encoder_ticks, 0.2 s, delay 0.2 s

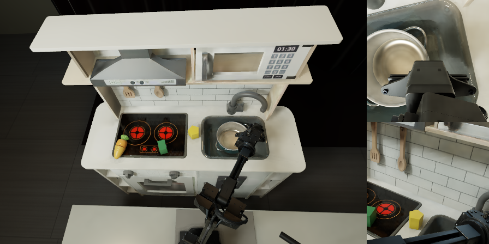R joints -31 14 5 5 51 -17, 344 -197 60, 33 -12 -94, -29 -96 2, 8. Camera 0 -1 797, 50 5 -86, -1 -100 -7
1692,2209,2108,2101,2628,1853,8

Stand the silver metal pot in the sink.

1689,2213,2114,2100,2620,1860,0
